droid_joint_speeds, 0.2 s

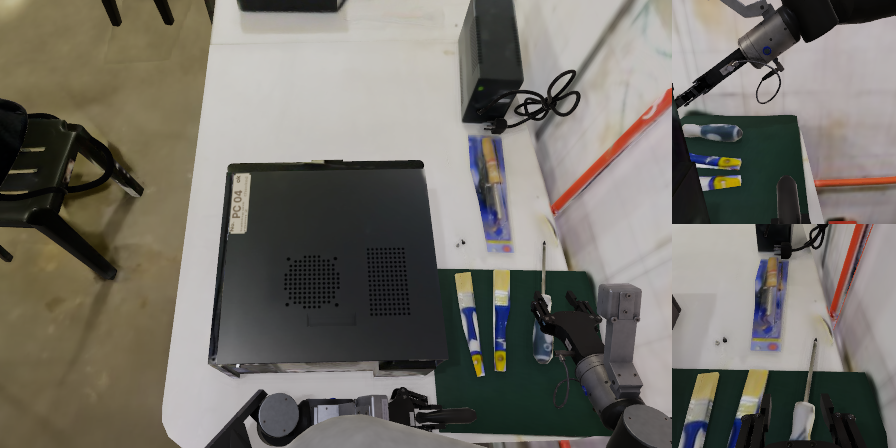R joints -36 45 3 -126 43 25 -14, 394 -258 94, 82 17 -55, 20 -98 0, 47. L joints 35 14 23 -107 14 -10 -48, 174 -90 34, 22 -94 -27, -97 -23 1, 21. Camera 112 63 831, 42 9 -90, 21 -98 0

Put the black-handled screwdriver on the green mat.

[0.00, 0.00, 0.00, 0.00, 0.00, 0.00, 0.00, 0.34, -0.19, -0.13, 0.12, 0.13, 0.10, 0.10, -0.01, 1.00]
